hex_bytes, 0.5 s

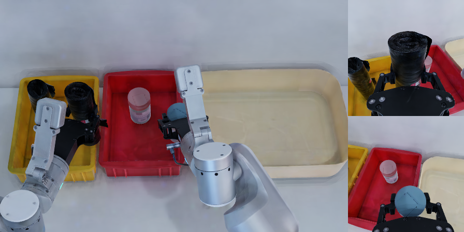R 11 874 553, -20 59 79, 97 1 24, 49. L -177 836 544, 24 21 95, 97 0 -25, 39. Camera 1039, 0 84 54, 100 0 0

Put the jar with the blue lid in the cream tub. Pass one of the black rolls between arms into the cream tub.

6FBB717AB71D80589AE41865B7B8C85FB7F7863FFF
